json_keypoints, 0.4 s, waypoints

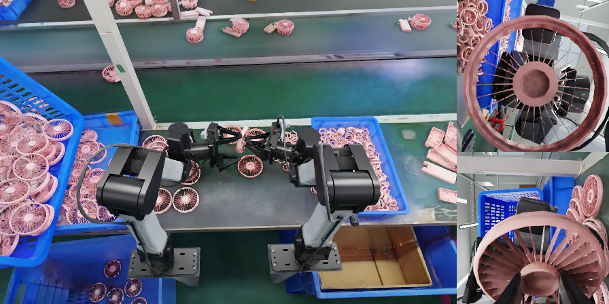R 326 -62 148, 38 92 -4, 3 -5 -100, 26. L 303 -22 152, 10 -99 -6, 20 -4 98, 97. Camera -119 3 825, 52 0 -86, -3 -100 -2
{"right": {"points": [279.9, -173.0, 152.1, 324.8, -60.8, 170.5, 326.4, -63.4, 124.7]}, "left": {"points": [291.0, 97.0, 159.3, 314.9, -24.5, 209.2, 290.9, -19.8, 94.6]}}

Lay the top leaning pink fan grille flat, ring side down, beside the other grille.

{"right": {"points": [279.8, -173.6, 154.4, 323.6, -61.3, 171.0, 326.0, -63.5, 131.1]}, "left": {"points": [319.3, 82.4, 158.4, 343.1, -39.5, 207.8, 320.6, -33.8, 92.3]}}
